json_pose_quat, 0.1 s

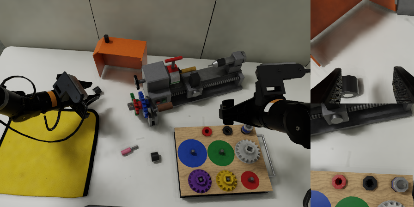R 300 -246 212, 57 14 -81, 17 -98 -5, 92. L 413 174 73, 61 -62 -50, -76 -63 -14, 44. Camera 6 -54 708, 51 3 -86, 6 -100 0
{"right": {"position": [0.300, -0.246, 0.212], "rotation": [0.051, -0.949, -0.073, -0.303], "gripper": 0.092}, "left": {"position": [0.413, 0.174, 0.073], "rotation": [0.155, 0.768, -0.399, 0.477], "gripper": 0.044}}

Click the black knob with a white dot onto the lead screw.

{"right": {"rotation": [0.051, -0.949, -0.073, -0.302], "gripper": 0.093}, "left": {"position": [0.416, 0.214, 0.049], "rotation": [0.180, 0.817, -0.342, 0.427], "gripper": 0.042}}
